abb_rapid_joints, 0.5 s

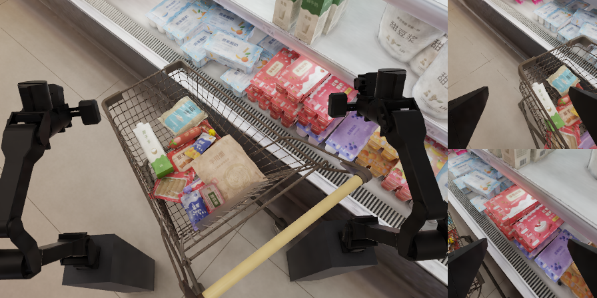R joints 1 71 74 -44 -1 0, 355 -393 457, 75 3 -66, 3 -100 -1, 86. L joints -2 73 75 -44 -1 -5, 365 391 452, 74 -1 -67, 3 -100 5, 86. Camera -151 3 1206, 44 -3 -90, -6 -100 0
T_ROB_R: MoveAbsJ [1.1,70.6,73.6,-44.1,-0.6,-0.4], vmax, fine, tool0;
T_ROB_R: g_MoveTo 86.0;
T_ROB_L: MoveAbsJ [-2.2,73.2,75.2,-44.3,-1.1,-4.7], vmax, fine, tool0;
T_ROB_L: g_MoveTo 86.0;

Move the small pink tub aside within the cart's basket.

T_ROB_L: MoveAbsJ [-18.8,89.6,81.9,-48.1,-1.1,-28.5], vmax, fine, tool0;
